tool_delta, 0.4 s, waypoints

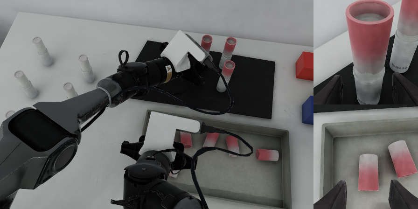R 13 615 234, 14 78 61, 97 0 -23, 38. L 109 642 479, 71 43 56, 62 0 -78, 44. Camera 681, 0 88 47, 100 0 0

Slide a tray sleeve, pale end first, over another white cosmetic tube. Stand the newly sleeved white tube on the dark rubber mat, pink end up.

R500500500500500500501 L507486333518499484500
